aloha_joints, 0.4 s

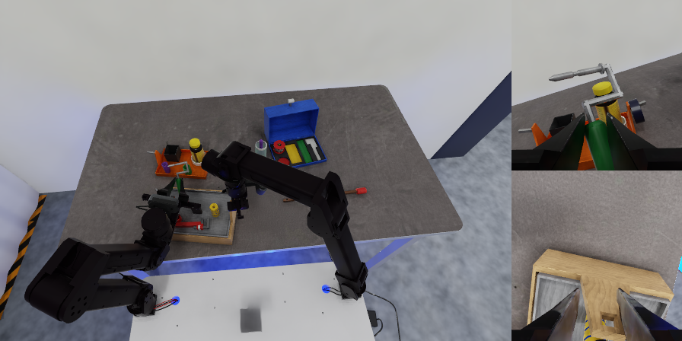R joints 52 119 109 -78 2 138, 256 18 123, 2 1 -100, -100 -6 -2, 33. L joints -26 78 9 69 -17 14, 328 199 159, 99 -16 -2, -16 -96 -24, 18. Camera -127 -16 881, 55 -4 -83, -8 -100 -1
[-0.447, 1.355, 0.149, 1.196, -0.291, 0.246, 0.21, 0.906, 2.076, 1.907, -1.368, 0.034, 2.417, 0.37]

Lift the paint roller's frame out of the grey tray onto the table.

[-0.448, 1.354, 0.149, 1.198, -0.291, 0.246, 0.00, 0.908, 2.085, 1.911, -1.390, 0.035, 2.427, 0.36]
